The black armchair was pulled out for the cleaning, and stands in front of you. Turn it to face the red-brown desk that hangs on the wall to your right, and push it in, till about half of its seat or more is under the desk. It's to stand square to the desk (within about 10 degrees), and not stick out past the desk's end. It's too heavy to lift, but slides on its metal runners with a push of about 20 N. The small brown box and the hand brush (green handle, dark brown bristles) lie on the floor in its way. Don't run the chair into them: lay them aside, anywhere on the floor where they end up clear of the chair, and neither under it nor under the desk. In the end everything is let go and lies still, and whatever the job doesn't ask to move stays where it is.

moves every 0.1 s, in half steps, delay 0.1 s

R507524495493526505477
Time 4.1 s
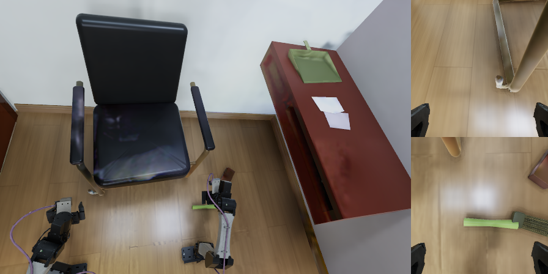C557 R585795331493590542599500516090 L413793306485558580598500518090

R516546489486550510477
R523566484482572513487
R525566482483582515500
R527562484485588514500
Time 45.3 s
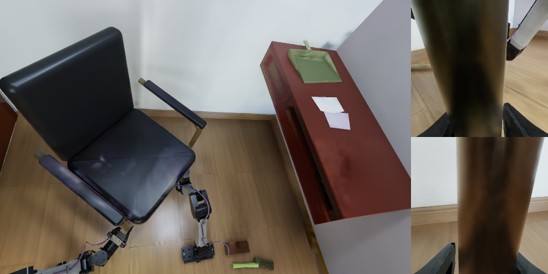C557 R549820411506493600600499494039 L483806288554503584584504446036

R240528478491398494500 L598478458498526488500
R239528474491398494500 L600478460498526488500
R235530471491398494500 L600478462498524486500
R232530467491398494500 L599478466498524486500
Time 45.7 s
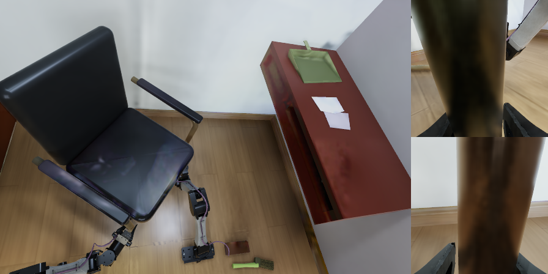C557 R543820418498494600600499502039 L488806290547503588588505453036

R230530462491398494500 L599478468498524486500
R229532458491398494500 L598478470498524486500
R256534453491408494500 L584478470498524486500
R286532447490420496500 L570478469498524486500
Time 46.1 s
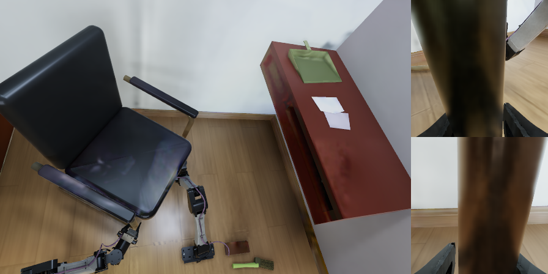C557 R537820424489494599599498511039 L492806293540503592591505460036

R343534455490440498500 L544480477498516486500
R395534474490458498500 L524480488498506486500
R433534487490472500500 L509482497498496486500
R472534499490486500500 L491482507498488486500
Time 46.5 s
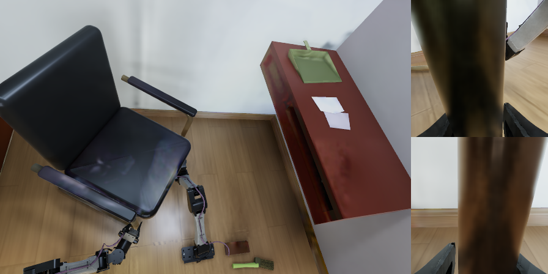C557 R536820425488494599599498512039 L492806293539503592592506461036

R468534499490484500500 L493482505499488484500
R466534496490484500500 L495482503499490484500
R464534496490484500500 L500482502499494484500
R464534496490484500500 L500482502499494484500
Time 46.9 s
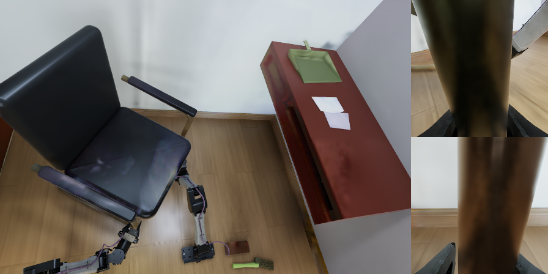C557 R536820425488494599599498512038 L492806293537504593593506463035

R464534496490484500500 L500482502499494484500
R464534496490484500500 L500482502499494484500
R466534496490484500500 L500482502501494484500
R466532496492484501500 L502486502500496486500
R468532497492486501500 L502492500500498490500
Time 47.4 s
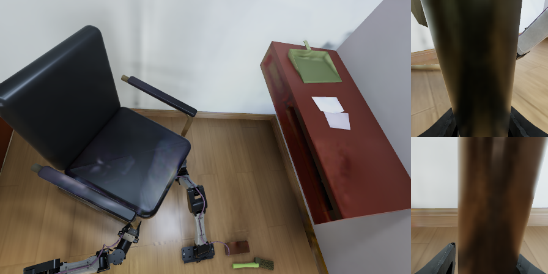C557 R536820426487494599599498513038 L491805294535503594594503465035

R468530497492486501500 L502494500
R470530497492488501500 L502496498
R470528495492488499500 L504498499
R472528495492490499500
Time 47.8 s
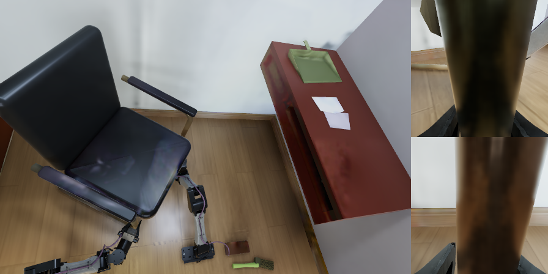C557 R535821426486494599599499514038 L491804294534501594594499466035

R472526495492490499500 L504502499
R472526495492490499500 L502502498
R473526493492490497500
R473526493492492497500
